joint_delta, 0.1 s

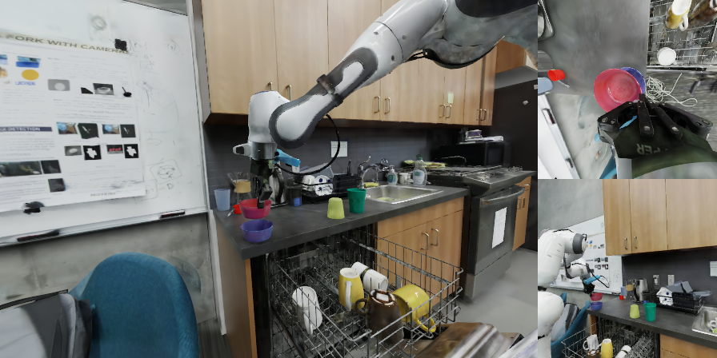R joints 15 23 26 -103 -27 134 -35, 564 403 137, 26 0 -96, -96 1 -26, 3. Camera -17 604 292, 92 -37 -11, -38 -92 -6

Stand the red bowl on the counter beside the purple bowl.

R497510506513519481475497
